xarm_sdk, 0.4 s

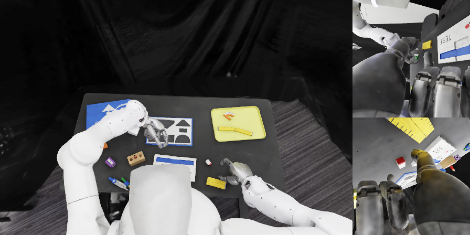R 291 -270 53, 12 48 -87, -97 24 1, 55, tips -51 -65 201, -50 -130 201, -22 -77 99, -3 -78 93, 16 -85 82. L 391 35 176, -90 -30 -32, 42 -36 -83, 21, tips -47 77 196, -47 105 194, -28 75 100, -8 77 94, 9 86 86. Camera 78 -28 1154, 43 -1 -90, -1 -100 0
right.set_servo_cartesian([290.7, -270.0, 52.6, 179.5, 29.6, -104.4])
right.set_gripper_position(489)
right.move_thumb(-51.3, -64.8, 201.3)
right.move_index(-49.7, -130.1, 200.6)
right.move_middle(-22.3, -77.1, 98.6)
right.move_ring(-2.7, -78.1, 93.0)
right.move_little(15.9, -85.0, 82.5)
left.set_servo_cartesian([391.1, 34.7, 175.7, -111.0, 26.7, 98.9])
left.set_gripper_position(188)
left.move_thumb(-46.6, 76.7, 195.9)
left.move_index(-47.1, 105.1, 194.4)
left.move_middle(-27.6, 74.9, 99.9)
left.move_ring(-7.8, 76.9, 94.1)
left.move_little(9.4, 85.9, 86.2)

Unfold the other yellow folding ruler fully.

right.set_servo_cartesian([273.6, -263.7, 52.4, 179.5, 29.6, -104.9])
right.set_gripper_position(518)
right.move_thumb(-51.0, -65.4, 201.2)
right.move_index(-49.4, -129.2, 200.6)
left.set_servo_cartesian([391.1, 34.8, 175.7, -110.9, 26.6, 98.9])
left.set_gripper_position(203)
left.move_thumb(-46.2, 77.5, 195.6)
left.move_index(-47.0, 105.0, 194.3)
left.move_ring(-7.8, 76.8, 94.2)
